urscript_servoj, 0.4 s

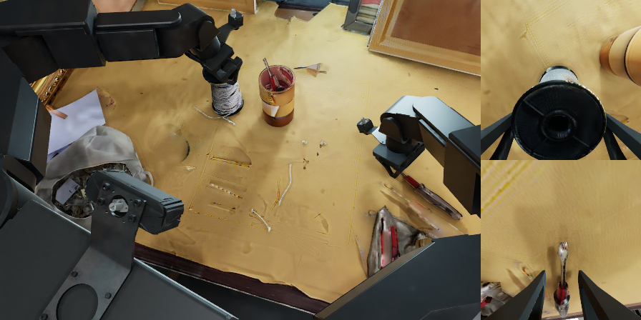R joints -84 31 116 -65 -79 31 72, 612 -267 20, -10 -27 -96, 93 -37 0, 35. L joints 86 -40 -97 94 93 36 -67, 625 199 138, 20 -6 -98, -30 -95 0, 89. Torso joints 20. Base. Camera 169 -177 759, 37 31 -88, 47 -88 -11
servoj([-1.4630, 0.5436, 2.0324, -1.1296, -1.3770, 0.5364, 1.2619]) # right
rq_move(167) # right
servoj([1.5065, -0.7020, -1.6916, 1.6410, 1.6220, 0.6321, -1.1698]) # left
rq_move(29) # left
set_torso([0.020])
set_base([0.000, 0.000, 0.0000])

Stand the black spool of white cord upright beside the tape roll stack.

servoj([-1.4584, 0.5426, 2.0324, -1.1259, -1.3738, 0.5364, 1.2573]) # right
rq_move(164) # right
servoj([1.4947, -0.7008, -1.6920, 1.6352, 1.6220, 0.6285, -1.1581]) # left
rq_move(71) # left
set_base([0.000, 0.000, 0.0004])
